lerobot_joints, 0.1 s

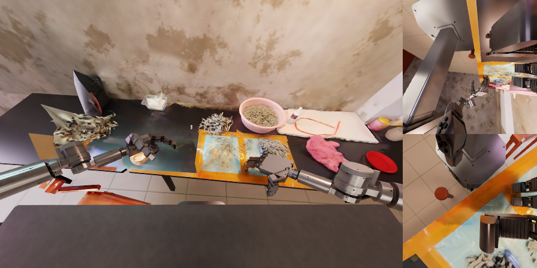R joints -107 30 -134 129 145 12 64, 289 -292 44, -30 1 -95, -92 -25 29, 124, tips -60 -28 152, -101 -168 146, -79 -190 142, -6 -90 64. L joints -130 -38 -16 91 -24 5 73, 382 188 141, -63 -78 -6, 59 -42 -68, 128, tips -61 47 147, -94 191 127, -73 217 120, -11 105 33. Torso joints 18. Base. Camera 60 0 704, 61 0 -79, 0 -100 0
{"right_j1.pos": -107.1, "right_j2.pos": 29.9, "right_j3.pos": -134.2, "right_j4.pos": 129.1, "right_j5.pos": 144.5, "right_j6.pos": 12.0, "right_j7.pos": 63.6, "right_grip.pos": 100, "right_thumb_x.pos": -59.9, "right_thumb_y.pos": -28.2, "right_thumb_z.pos": 151.8, "right_index_x.pos": -101.4, "right_index_y.pos": -167.6, "right_index_z.pos": 146.4, "right_middle_x.pos": -78.6, "right_middle_y.pos": -190.2, "right_middle_z.pos": 142.0, "right_ring_x.pos": -5.6, "right_ring_y.pos": -89.8, "right_ring_z.pos": 63.7, "left_j1.pos": -130.1, "left_j2.pos": -38.4, "left_j3.pos": -16.2, "left_j4.pos": 91.3, "left_j5.pos": -24.3, "left_j6.pos": 4.7, "left_j7.pos": 73.1, "left_grip.pos": 99, "left_thumb_x.pos": -60.9, "left_thumb_y.pos": 47.0, "left_thumb_z.pos": 146.5, "left_index_x.pos": -93.9, "left_index_y.pos": 190.6, "left_index_z.pos": 126.6, "left_middle_x.pos": -72.7, "left_middle_y.pos": 217.3, "left_middle_z.pos": 120.0, "left_ring_x.pos": -11.0, "left_ring_y.pos": 104.7, "left_ring_z.pos": 32.5, "t1.pos": 17.9, "forward.pos": 0.0, "left.pos": 0.0, "turn_left.pos": 0.0}

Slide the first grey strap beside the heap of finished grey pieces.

{"right_j1.pos": -107.1, "right_j2.pos": 30.4, "right_j3.pos": -134.3, "right_j4.pos": 128.6, "right_j5.pos": 144.4, "right_j6.pos": 12.0, "right_j7.pos": 63.6, "right_grip.pos": 100, "right_thumb_x.pos": -60.4, "right_thumb_y.pos": -28.4, "right_thumb_z.pos": 151.8, "right_index_x.pos": -101.5, "right_index_y.pos": -167.8, "right_index_z.pos": 146.3, "right_middle_x.pos": -78.1, "right_middle_y.pos": -189.4, "right_middle_z.pos": 142.2, "right_ring_x.pos": -5.6, "right_ring_y.pos": -89.9, "right_ring_z.pos": 63.8, "left_j1.pos": -130.1, "left_j2.pos": -38.4, "left_j3.pos": -16.2, "left_j4.pos": 91.3, "left_j5.pos": -24.3, "left_j6.pos": 4.7, "left_j7.pos": 73.1, "left_grip.pos": 99, "left_thumb_x.pos": -61.6, "left_thumb_y.pos": 47.0, "left_thumb_z.pos": 146.7, "left_index_x.pos": -94.2, "left_index_y.pos": 191.0, "left_index_z.pos": 126.4, "left_middle_x.pos": -73.0, "left_middle_y.pos": 217.8, "left_middle_z.pos": 119.7, "left_ring_x.pos": -11.0, "left_ring_y.pos": 104.7, "left_ring_z.pos": 32.3, "t1.pos": 17.9, "forward.pos": 0.0, "left.pos": 0.0, "turn_left.pos": 0.0}
